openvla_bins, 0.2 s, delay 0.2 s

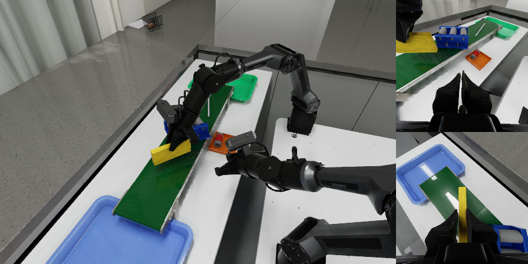R -81 35 731, -50 80 34, -49 -58 65, 17. L 97 76 727, -35 -9 93, 91 -28 32, 0. Camera 683, 0 -74 -67

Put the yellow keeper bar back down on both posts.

140 117 133 128 130 130 0 128 128 128 128 128 128 0
